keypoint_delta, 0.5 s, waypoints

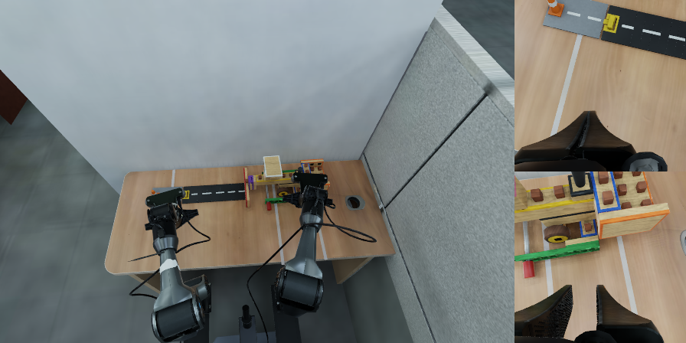R 173 861 454, 5 90 43, 100 -1 -10, 23. L -274 862 376, -12 93 34, 94 0 33, 0. Camera 1026, 0 83 56, 100 0 0

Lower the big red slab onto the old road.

R473494461497504495505506487 L496499504494495508495495507
